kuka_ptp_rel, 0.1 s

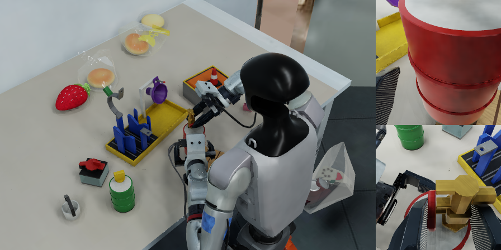R joints -59 -44 21 -33 84 73 0, 252 26 160, 26 80 -53, 95 -31 -1, 30. L joints 8 34 -26 -46 -24 26 5, 241 33 80, 76 -62 -22, -63 -78 1, 81. Camera -424 649 1089, 52 -47 -72, -67 -74 0

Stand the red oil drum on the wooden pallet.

R: GRIP(18.2)
L: PTP_REL {A1 -0.46, A2 -1.50, A3 -1.22, A4 0.00, A5 0.92, A6 1.18, A7 1.96}
L: GRIP(82.6)
